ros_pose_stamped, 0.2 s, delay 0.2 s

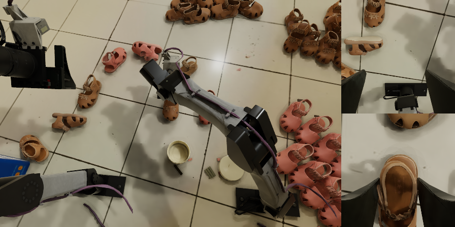R 384 58 57, 59 0 -81, 2 -100 2, 53. L 268 356 303, 45 -1 -89, 1 -100 1, 87. Camera 57 0 707, 34 8 -94, 9 -99 -5
right_pose: {position: {x: 0.3841, y: 0.0584, z: 0.0568}, orientation: {x: 0.951, y: 0.012, z: 0.308, w: 0.006}}
right_gripper: {position: 0.0530}
left_pose: {position: {x: 0.2680, y: 0.3557, z: 0.3032}, orientation: {x: 0.972, y: 0.005, z: 0.234, w: 0.005}}
left_gripper: {position: 0.0870}

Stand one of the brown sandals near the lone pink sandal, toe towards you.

right_pose: {position: {x: 0.3823, y: 0.0566, z: 0.0635}, orientation: {x: 0.944, y: 0.002, z: 0.331, w: 0.006}}
right_gripper: {position: 0.0469}
left_pose: {position: {x: 0.2683, y: 0.3557, z: 0.3035}, orientation: {x: 0.972, y: 0.005, z: 0.234, w: 0.005}}
